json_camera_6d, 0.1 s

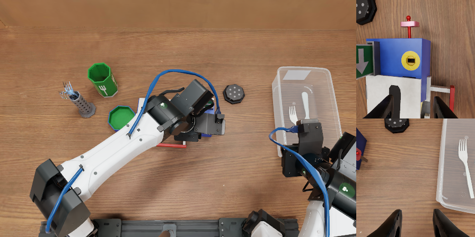R 291 79 660, -4 -24 97, 100 -9 2, 30. L 51 18 741, 32 10 94, -7 99 -9, 37. Camera 861, -1 -35 -94
{"right": {"position": [0.291, 0.079, 0.660], "rotation": [-0.081, -0.966, -0.244, 0.996, -0.089, 0.023], "gripper": 0.030}, "left": {"position": [0.051, 0.018, 0.741], "rotation": [0.944, 0.040, -0.328, -0.071, 0.994, -0.085], "gripper": 0.037}}

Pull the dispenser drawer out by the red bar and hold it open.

{"right": {"position": [0.291, 0.079, 0.660], "rotation": [-0.081, -0.967, -0.243, 0.996, -0.090, 0.024], "gripper": 0.030}, "left": {"position": [0.017, 0.035, 0.753], "rotation": [0.943, 0.065, -0.328, -0.081, 0.996, -0.035], "gripper": 0.036}}
